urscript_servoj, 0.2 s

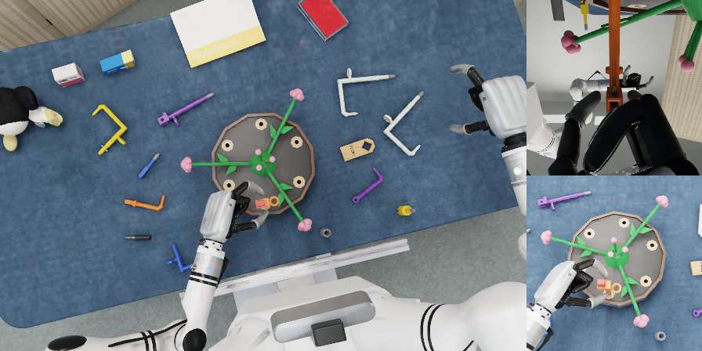R joints 12 -54 2 -108 -77 82 -6, 354 -384 250, 37 58 -73, 91 -5 42, 100, tips -28 71 139, -35 165 137, -30 83 79, -44 83 63, -60 81 54. L joints -15 -102 3 -103 84 70 4, 250 34 153, -1 -100 -1, 100 -1 0, 32, tips 19 95 124, 42 124 140, 32 81 77, 43 81 61, 56 86 48. Camera 225 42 1008, 10 -2 -99, -24 -97 0
servoj([0.2050, -0.9476, 0.0363, -1.8873, -1.3354, 1.4386, -0.1108]) # right
rq_move(0) # right
set_thumb([-0.028, 0.071, 0.139]) # right
set_index([-0.035, 0.165, 0.137]) # right
set_middle([-0.030, 0.083, 0.079]) # right
set_ring([-0.044, 0.083, 0.063]) # right
set_little([-0.060, 0.081, 0.054]) # right
servoj([-0.2554, -1.7873, 0.0605, -1.8059, 1.4584, 1.2146, 0.0647]) # left
rq_move(172) # left
set_thumb([0.019, 0.095, 0.124]) # left
set_index([0.042, 0.124, 0.140]) # left
set_middle([0.032, 0.081, 0.077]) # left
set_ring([0.043, 0.081, 0.061]) # left
set_little([0.056, 0.086, 0.048]) # left

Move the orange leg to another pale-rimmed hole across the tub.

rq_move(182) # left
